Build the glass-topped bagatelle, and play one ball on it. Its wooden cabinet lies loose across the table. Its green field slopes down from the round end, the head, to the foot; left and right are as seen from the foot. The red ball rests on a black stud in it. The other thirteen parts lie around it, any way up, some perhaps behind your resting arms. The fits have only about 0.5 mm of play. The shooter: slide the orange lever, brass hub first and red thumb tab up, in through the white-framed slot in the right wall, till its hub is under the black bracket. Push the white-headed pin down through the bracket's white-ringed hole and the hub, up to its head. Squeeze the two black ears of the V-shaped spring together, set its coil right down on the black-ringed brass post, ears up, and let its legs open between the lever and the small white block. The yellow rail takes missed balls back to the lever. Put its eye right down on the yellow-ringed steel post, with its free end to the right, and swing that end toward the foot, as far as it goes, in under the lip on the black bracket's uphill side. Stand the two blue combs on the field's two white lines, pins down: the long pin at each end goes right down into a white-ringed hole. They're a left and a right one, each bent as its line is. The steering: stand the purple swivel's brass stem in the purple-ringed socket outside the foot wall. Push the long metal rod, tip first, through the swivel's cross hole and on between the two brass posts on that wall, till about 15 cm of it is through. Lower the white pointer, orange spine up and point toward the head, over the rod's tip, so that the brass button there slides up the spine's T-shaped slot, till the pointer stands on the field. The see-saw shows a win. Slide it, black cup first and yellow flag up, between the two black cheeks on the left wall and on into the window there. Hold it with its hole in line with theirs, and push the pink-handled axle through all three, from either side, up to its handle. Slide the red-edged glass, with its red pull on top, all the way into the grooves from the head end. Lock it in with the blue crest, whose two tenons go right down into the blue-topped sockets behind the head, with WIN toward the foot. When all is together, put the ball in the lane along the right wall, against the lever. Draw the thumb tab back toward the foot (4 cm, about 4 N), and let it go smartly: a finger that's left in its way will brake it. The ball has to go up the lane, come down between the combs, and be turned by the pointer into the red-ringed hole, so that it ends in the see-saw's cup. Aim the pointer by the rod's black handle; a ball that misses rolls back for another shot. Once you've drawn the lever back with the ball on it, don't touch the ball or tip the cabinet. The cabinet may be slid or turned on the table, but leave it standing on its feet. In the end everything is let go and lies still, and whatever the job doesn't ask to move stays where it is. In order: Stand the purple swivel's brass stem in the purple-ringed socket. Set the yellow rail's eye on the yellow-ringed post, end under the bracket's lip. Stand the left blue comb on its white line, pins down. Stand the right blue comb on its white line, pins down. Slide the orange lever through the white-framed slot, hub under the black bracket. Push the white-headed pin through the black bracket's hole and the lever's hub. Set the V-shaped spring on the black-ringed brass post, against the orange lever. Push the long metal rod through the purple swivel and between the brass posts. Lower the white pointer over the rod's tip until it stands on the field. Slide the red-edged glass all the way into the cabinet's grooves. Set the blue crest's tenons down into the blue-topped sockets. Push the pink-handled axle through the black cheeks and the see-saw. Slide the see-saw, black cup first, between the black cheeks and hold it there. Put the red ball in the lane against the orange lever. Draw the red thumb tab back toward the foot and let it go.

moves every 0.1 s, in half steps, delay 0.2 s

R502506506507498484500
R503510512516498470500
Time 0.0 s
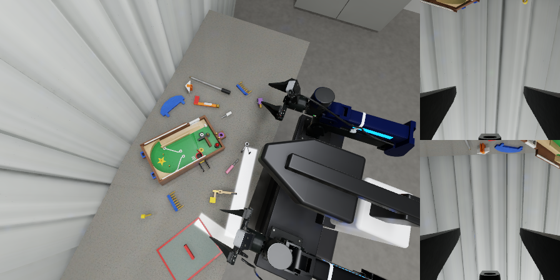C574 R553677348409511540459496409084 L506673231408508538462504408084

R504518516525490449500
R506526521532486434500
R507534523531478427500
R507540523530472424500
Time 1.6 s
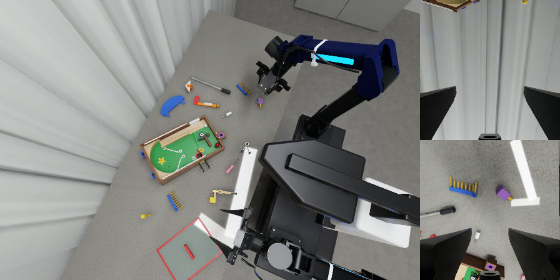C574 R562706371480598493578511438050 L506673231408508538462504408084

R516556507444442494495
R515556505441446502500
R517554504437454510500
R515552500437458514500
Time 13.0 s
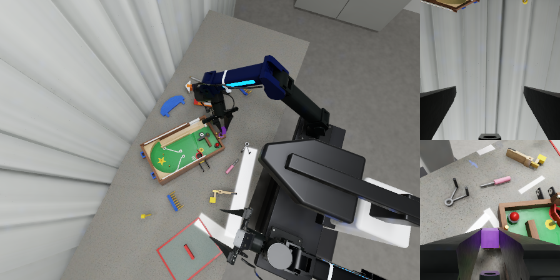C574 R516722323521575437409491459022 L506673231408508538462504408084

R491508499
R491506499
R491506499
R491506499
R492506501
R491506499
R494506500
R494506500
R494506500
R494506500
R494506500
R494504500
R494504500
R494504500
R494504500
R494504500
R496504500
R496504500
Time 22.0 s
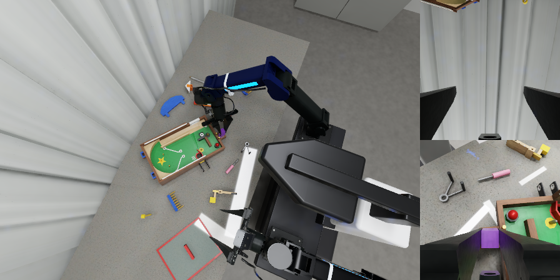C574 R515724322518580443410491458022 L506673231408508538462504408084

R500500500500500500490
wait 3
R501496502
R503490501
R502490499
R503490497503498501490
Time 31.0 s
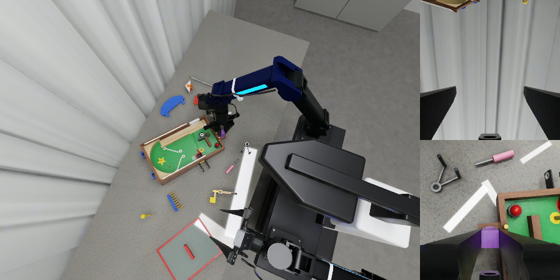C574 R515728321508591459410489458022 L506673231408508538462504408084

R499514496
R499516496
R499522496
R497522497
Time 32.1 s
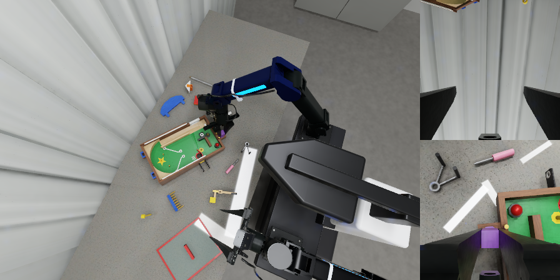C574 R515729321508591458410489459023 L506673231408508538462504408084

hold
hold
hold
hold
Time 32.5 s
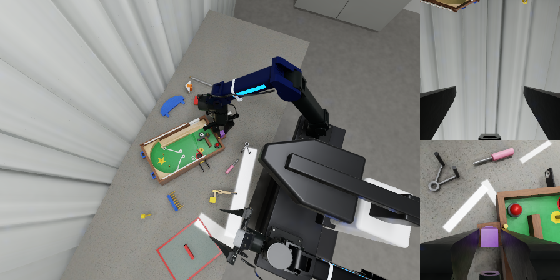C574 R514729321508591459410489459029 L506673231408508538462504408084

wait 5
R500488504 L494506500495500493500
R498476512 L487510499490498485500
R498456522501500502500 L471508498486496480494
R497442531502502506500 L461504498484494476494
R511440543510506520500 L451504500486492475486
R523442553516508530500 L442504500487490477489
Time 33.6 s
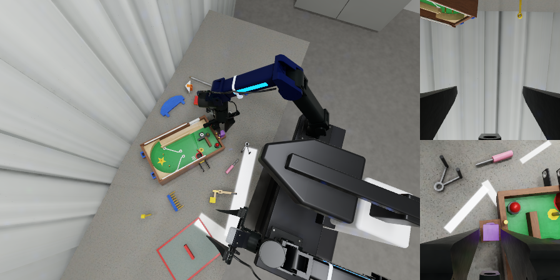C574 R515724324507591458409489460029 L502676231409522536464502407081

R528444566526514543500 L431510500489488478483
R529446572531516552500 L423514501492488480488
R530442581538520558500 L415522502494486481484
R530436585541522559500 L409528504495484483489
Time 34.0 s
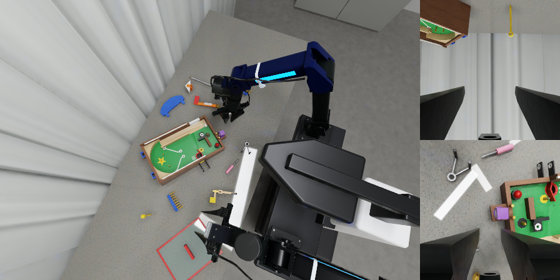C574 R522713333487594468410475464029 L491679232414542528469500405060

R533430593546526561500 L405540504498480484485
R536426596550528562500 L402550502499480486490
R534426592551528557500 L401566501499478487491
R531424589549526554500 L401576501500478489495
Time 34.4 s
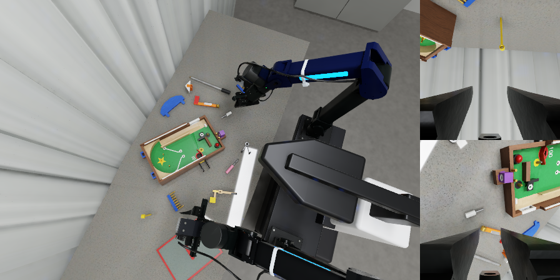C574 R531702348451587497418452469029 L473687233418555517479500402041

R519442564537518539500 L407590498501476491500
R506458541525510525500 L410598497501476493500
R497472519512504515500 L447562495500484496500
R494480511507502508500 L479518496500492500500
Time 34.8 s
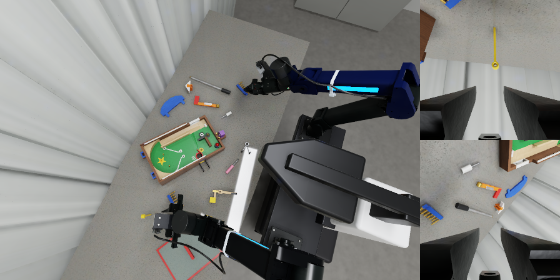C574 R538693361431568526427439468029 L455704234422563506492500400034

R494484507505500507500 L492496497
R494486507504500505500
R494486507504500505500
R493486505504500505500 L499504498
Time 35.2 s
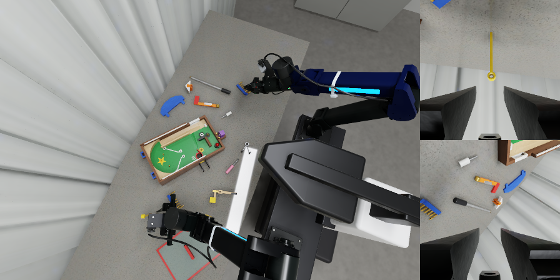C574 R538692362430566528429438467029 L451709233423564502497500400034

R493484505504500505500 L497502499
R493484505504500505500 L499504498
R493484505504500505500 L499504498
R493484505505500507500 L499504498
R493484505505500507500 L499504498
R493486505504500505500 L499504498
R495490504 L499504498
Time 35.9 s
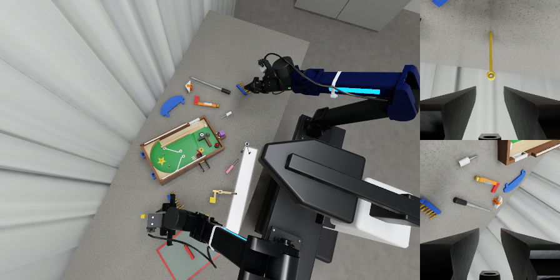C574 R538691363430565528429438467029 L451709233423563502498501400034

R497490503
R497490503
R497490503
R495492504
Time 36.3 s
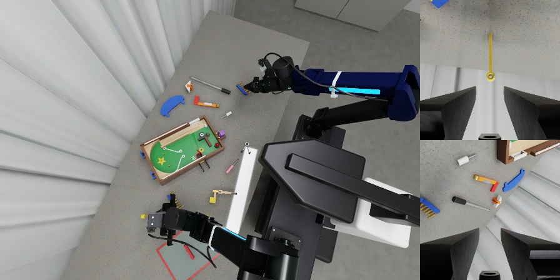C574 R538691363429565529429438467029 L451709233423563502498500400034

R495492504
R497492503
R497492503
R497492503
R497492503
R497492503
R497492503
R497492503
R497494503
R496496501
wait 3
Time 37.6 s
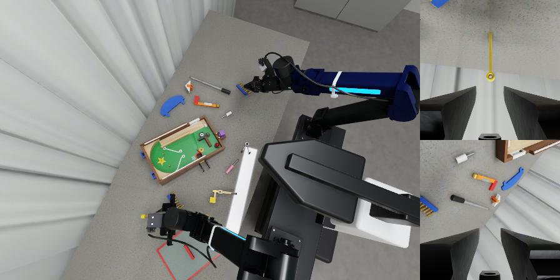C574 R538690363429564529430437466029 L451709233423563502498500400034

R498496501 L481524501500496500500
R498494501 L464548501502492499500
R498494501503500501500 L459560499501490497500
L474534500500492500500
L478528498
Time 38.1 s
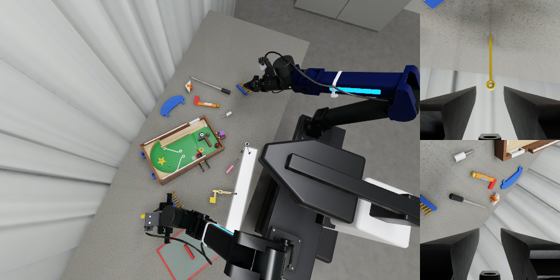C574 R537689363428563530430437466029 L446715234423564500501501400034

L474532500
L483530500502498499500
L491516499
L494506500
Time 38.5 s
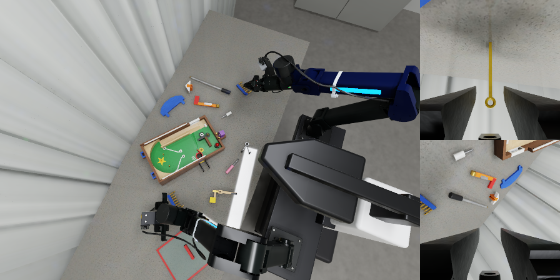C574 R537689363428563530430437465029 L441722234423564497504500400034

L487514501
L483520500
L483518500
L488514503
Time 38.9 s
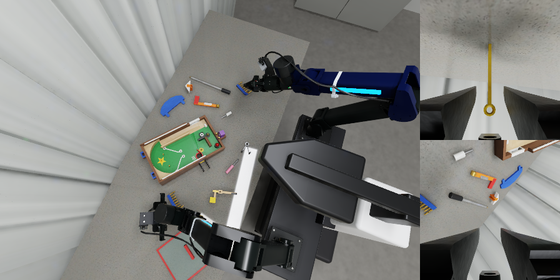C574 R537689363428563530430437465029 L439724233423564497505501400034

L491512504
L493514503
L492514501
L494510500
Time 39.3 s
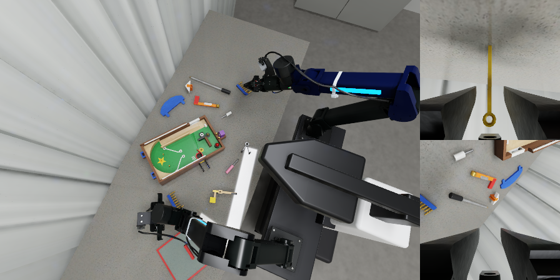C574 R537689363428563530430437465029 L436726233423564497506501400034

L494508502
L494510502
L499510503
L501506502
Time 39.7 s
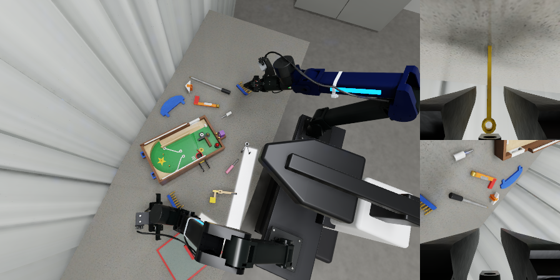C574 R537689363428563530430437465029 L434728233423564497506501400034

hold
L501504504
L503504503
L503504503
L503504501
L503504501
L503504503
L503504503
L503504501
L503504501
L503504503
L503504503
L503504501
L503504501
L503504501
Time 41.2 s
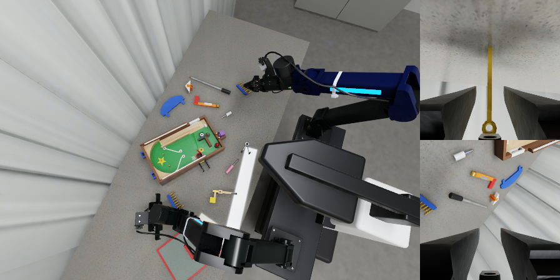C574 R537689363428563530430437465029 L434728233423564497505501400034

L503504501
L503504501
L502504499
L502504499
L502504499
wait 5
L502500499500502500467
L502500499500502500467
L500500500500500500482
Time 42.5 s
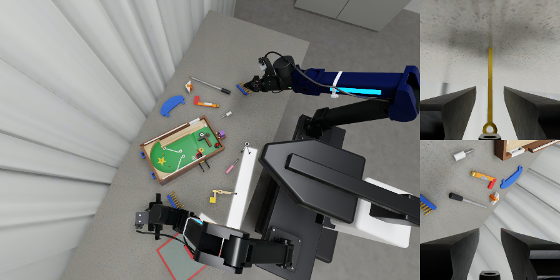C574 R537689363428563530430437465029 L434729233423564498504501400026

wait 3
L500494500
L500490500
L499490498
L497492499
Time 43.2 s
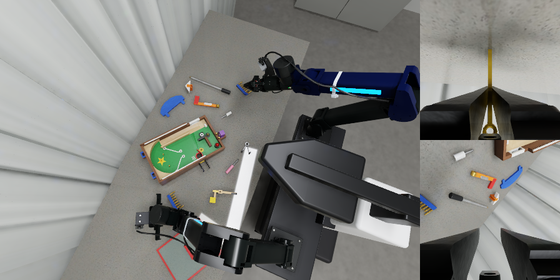C574 R537689363428563530430437465029 L434729233424564498504501400005

L497492499
L497492499
L497492499
L497492499
L497492499
L497492499
L498494501
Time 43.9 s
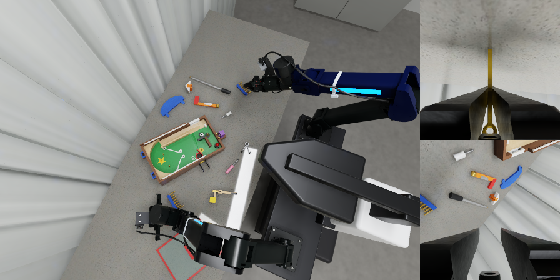C574 R537689363428563530430437465029 L434729233424565498504501400005

hold
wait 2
R476496484490490497500 L500486500
R451492468481480497500 L500472500
R417486438467466494500 L508454510498508501497
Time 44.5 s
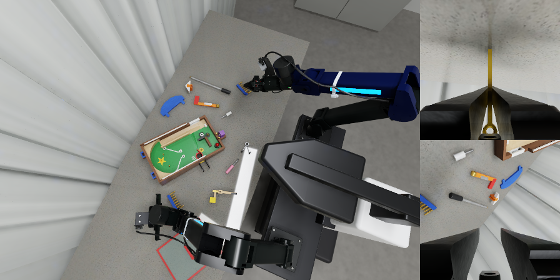C574 R537689363429564529430437465029 L434728233423564498504501400005

R400486417458460491500 L519448516496518500497
R397488399452456489500 L544452547493544503497
R403492392449456486500 L566460573487566505497
R413494384448458482495 L578462594486580514497
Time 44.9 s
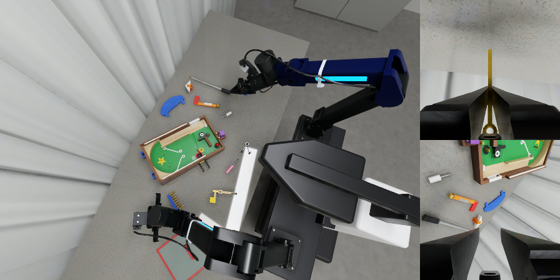C574 R520686352428570501435434462029 L436718234422563502498500400005

R420496379447460480495 L582456599487584522497
R430500373445460477494 L585452595488584530497
R436504371447462474500 L589448594490584539497
R448508364447464469500 L594446590493580546497
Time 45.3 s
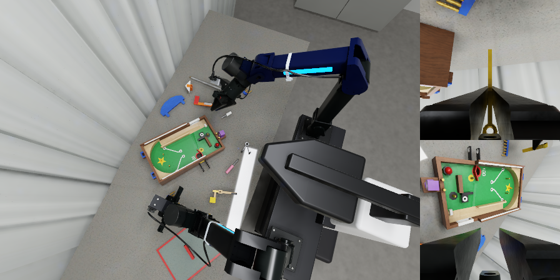C574 R501685331441570460438429467024 L452711249426558533453490412005

R455508361446464468500 L598444588496578549497
R469512364448468467500 L600440583499574556497
R479516371452472465500 L602438578502572559497
R489518401466482473500 L596440567505564561497
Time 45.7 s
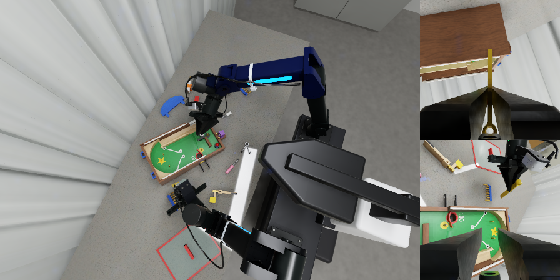C574 R489687305466560427434430474022 L469702265437542566422469445005

R495518427478490483500 L593440560508558559497
R496510463489498489500 L565458539506538543497
R496504480493500494500 L539476523504524526497
R500502494496500495500 L517492510502510510497
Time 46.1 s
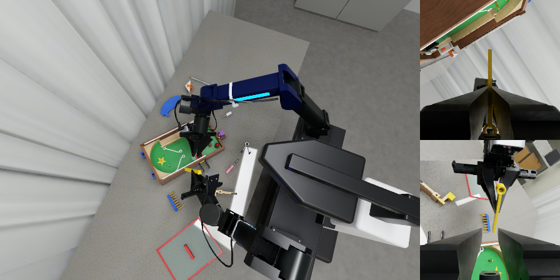C574 R486691288482549415428435478022 L486692277455520587423442474005

R500502496 L513500506501506502497
R502502495 L510504503
R503502497496500495500 L507504501
R503502497496500495500 L507504501
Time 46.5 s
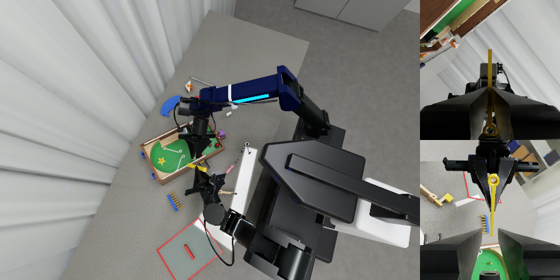C574 R486691287482549415428435478022 L489689279459515590426437477005

R503502497 L507504501
R503504497 L507504501
R503504497 L507504501
R503504497 L507504501
R503502497 L507504501
R503502497 L505502502
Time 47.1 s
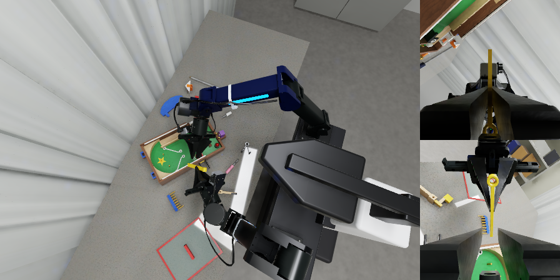C574 R486690287482548414427435479022 L489690279459515590426437477005

R503504497
R503504497
R503502497
R503502497
R503504497
R503504497
R503502497
R503502497
R503504497
R504504499
R503502497
R503504497
R504504499
R503502497
R501508487499498496500
R500512478500496494500
R499512475500496494500
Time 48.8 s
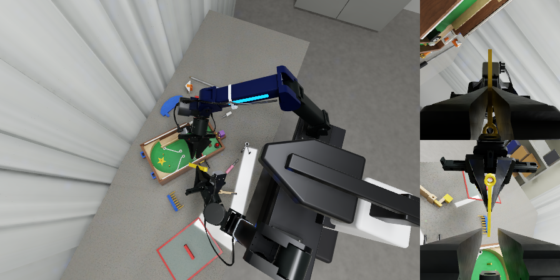C574 R485691286482548414427435479022 L490690279460516590425437478005

R500508485500498494500
R501510491
R499512492
R499514486
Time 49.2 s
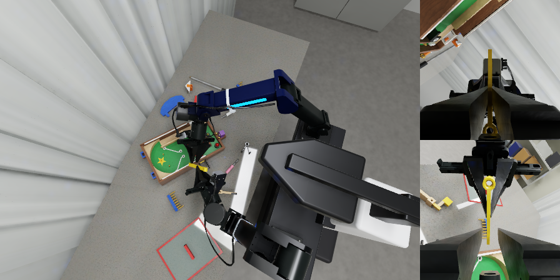C574 R485692283484548414427436477022 L490690279460516590425437478005

R501514487
R501514491
R500514494
R500512496
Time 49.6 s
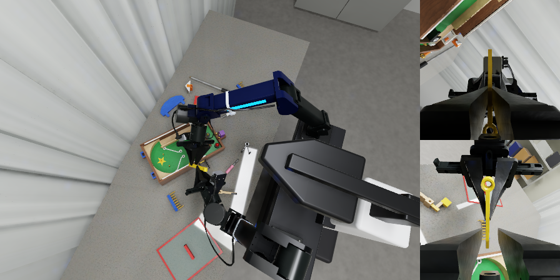C574 R485692281484548414427436477022 L490690279460516590425437478005

R502510495
R503508497
R502508499
R502508499
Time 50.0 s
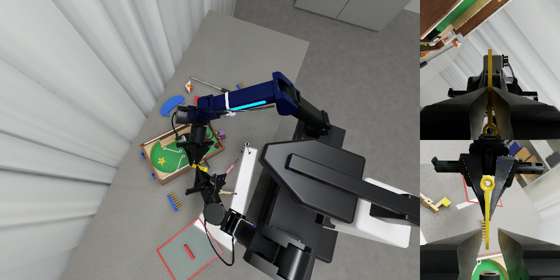C574 R484693280484548414427436478022 L490690279460516591425437478005

R502508499
R502508499
R502508499
R502508499
R502508499
R502506499
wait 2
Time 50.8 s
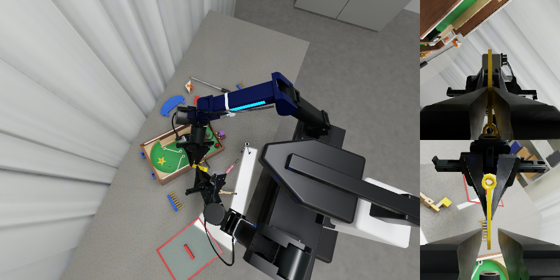C574 R484694280485548414426437478022 L490690279460516591425437478005

hold
R502500499500500500479
R500500500500500500479
R500500500500500500492
hold
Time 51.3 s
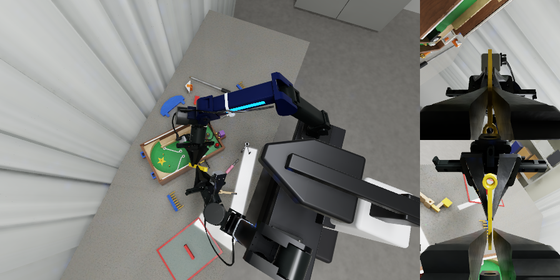C574 R485694280485549414426437478007 L490690279460516591425437478005

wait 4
L499500498500500500514
L500500500500500500512
L500500500500500500508
hold
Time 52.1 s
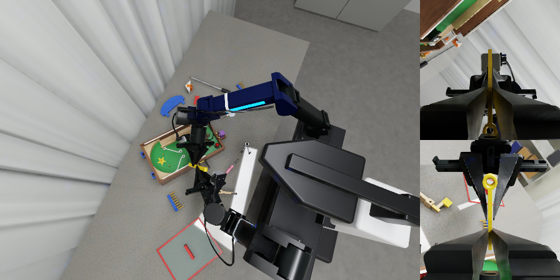C574 R485694280485549414425437478004 L490690279461516591425437478012

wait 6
L504498488
L508496477
L515494462
L521494451499500498500
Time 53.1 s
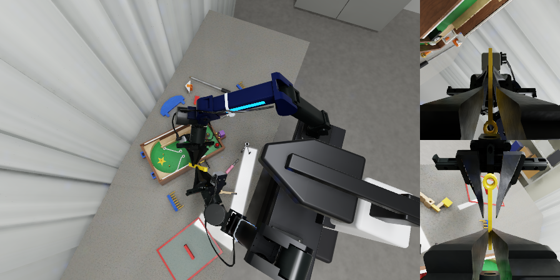C574 R485694280485549414425437478005 L490690278461516591425437478016

L512496437495488493500
L502500430492478486500
R499512520517504500496 L488506421487466477500
R498524539532506498496 L479512414484458472500
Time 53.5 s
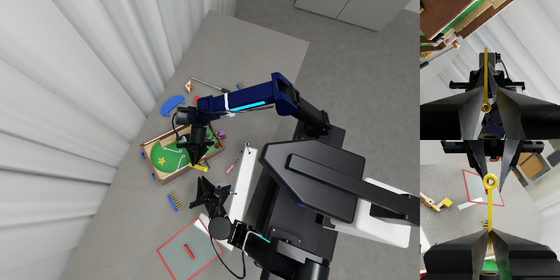C574 R485694280485549414425437478005 L492687267456517588426438475016

R496542571555512497496 L475516409481452469509
R493552591572516497496 L476520406480450465509
R492560604582516495496 L473518401479448463509
R494562608584516495496 L474516396479446463506
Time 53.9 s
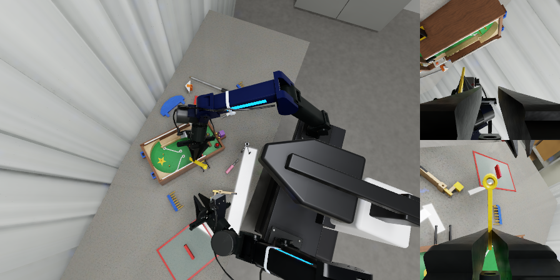C574 R485700288483568429423446467005 L489687251438533571426445460022

R497564607584512495496 L476514397479448463500
R498566604584512495496 L478512401478450466500
R498562591573510495496 L486508432484466476500
R495558579563508496496 L495506461492480486500
